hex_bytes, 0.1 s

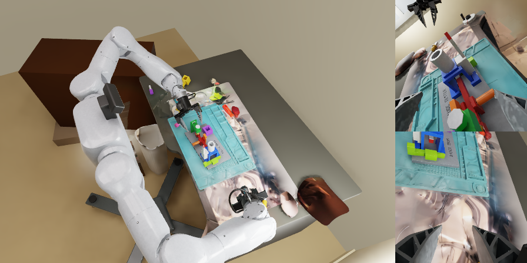R 203 990 384, 4 71 70, 90 -33 29, 33. L -15 992 729, 45 46 -76, -83 53 -17, 82. Camera 1118, 0 82 57, 100 0 0

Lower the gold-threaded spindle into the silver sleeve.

76E82B7E77B183E8E196480080080080080080000C
